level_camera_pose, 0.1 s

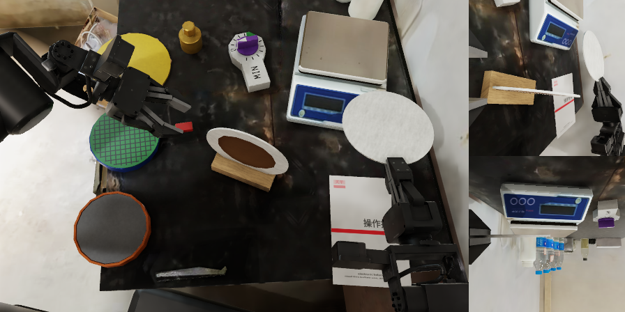R 269 589 205, -2 16 99, 0 -99 16, 3. L -101 610 305, 83 53 -19, -23 -1 -97, 45. Camera 719, 0 93 36, 100 0 0
R567647301498516599500401516003 L475652326583553481477499403045

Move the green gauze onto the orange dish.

R564646318496515599499401515000 L470659328580560496496499400046
